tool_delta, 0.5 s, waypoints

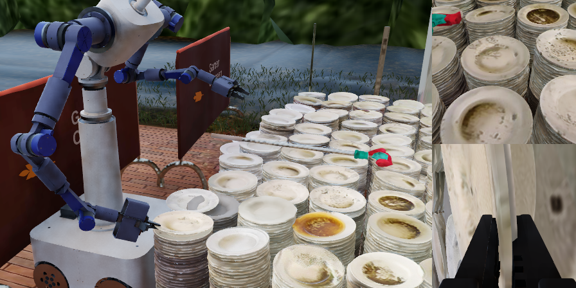R -227 903 1565, 83 44 35, -37 90 -25, 4. L 136 553 2203, 88 36 -31, -34 2 -94, 82. Camera 1411, 0 34 94, 100 0 0

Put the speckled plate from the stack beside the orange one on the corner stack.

R499499504500500500516 L498499501500500500499
